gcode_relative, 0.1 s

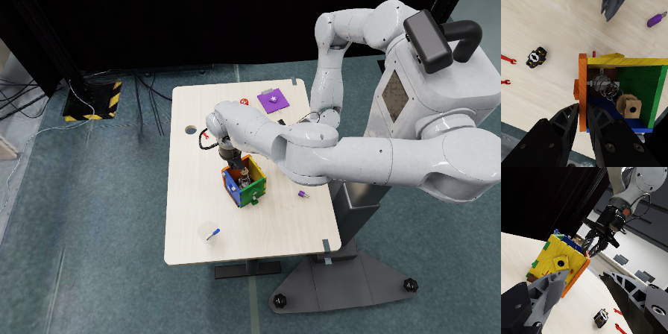R 320 -151 118, 91 42 -1, 35 -74 57, 59. L 450 -90 119, 0 1 -100, -47 88 0, 10. Camera 428 470 1071, -4 -50 -86, -100 9 0

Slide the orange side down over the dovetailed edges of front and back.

T1 G91 G1 X0.0 Y0.0 Z0.0 A0.0 B0.0 C0.0 S59.7
T2 G91 G1 X-0.5 Y-0.5 Z0.0 A0.0 B0.0 C0.0 S24.7
